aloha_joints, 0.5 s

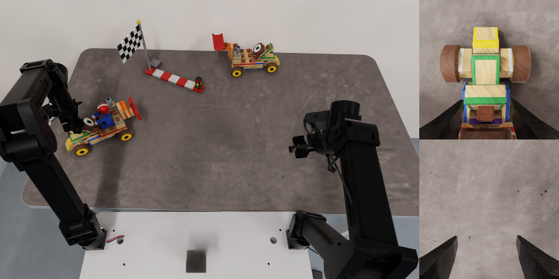R joints -12 59 55 -61 -8 -19, 233 -333 174, 42 5 -91, 14 -99 1, 56. L joints 15 113 93 -69 -5 -103, 357 419 99, -3 8 -100, 88 48 1, 43. Camera -142 -32 836, 52 -1 -86, 0 -100 1
[0.266, 1.968, 1.629, -1.211, -0.084, -1.794, 0.49, -0.205, 1.028, 0.954, -1.061, -0.141, -0.328, 0.63]

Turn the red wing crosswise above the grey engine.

[0.263, 1.969, 1.704, -1.293, -0.079, -1.788, 0.50, -0.160, 1.075, 0.968, -1.001, -0.118, -0.310, 0.64]
